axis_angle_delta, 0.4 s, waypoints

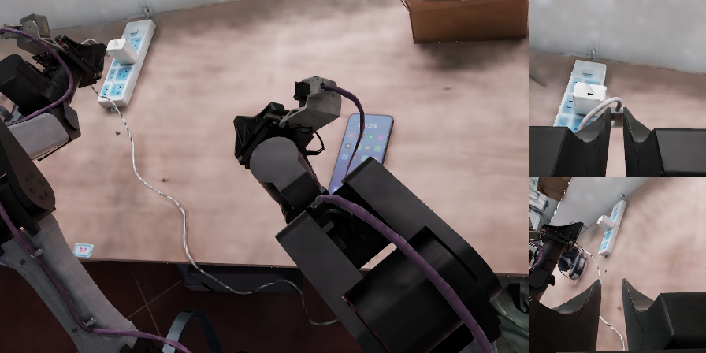R 379 146 162, 85 52 1, 31 -48 -82, 19. L 572 522 156, 100 5 -6, 6 -99 13, 11. Camera 1 -191 716, 42 42 -81, 19 -91 -37

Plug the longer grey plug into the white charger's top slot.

right position: 0.1 0.0 -0.4; rotation: -0.34 0.93 -0.11 0.4; gripper: 1.9
left position: -1.9 0.7 -0.5; rotation: 0.82 -0.33 -0.47 7.5; gripper: 0.0
